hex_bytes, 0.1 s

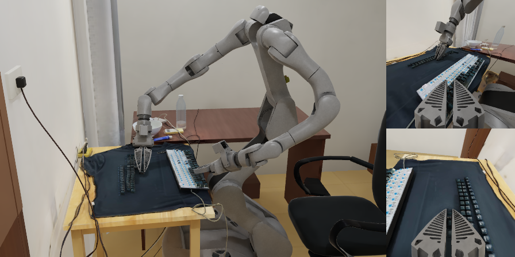R -243 843 1737, 0 82 -57, -99 -8 -11, 13. L 22 804 1650, -69 47 55, 63 0 78, 18. Camera 874, 0 34 94, 100 0 0

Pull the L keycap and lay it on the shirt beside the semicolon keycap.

7EC80381D800800800FFF800800800800800800D55
